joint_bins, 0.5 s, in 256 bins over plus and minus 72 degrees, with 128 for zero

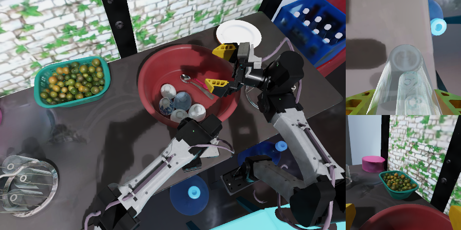R joints -17 60 46 20 -67 -2, 312 -246 367, 64 77 5, 76 -64 12, 93. L joints -70 129 124 -84 1 32, 146 -104 123, 0 -1 -100, -98 21 0, 52. Camera 41 4 808, 37 -17 -91, -41 -91 0

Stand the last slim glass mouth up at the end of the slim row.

127 128 128 128 128 128 254 128 128 128 128 128 128 125
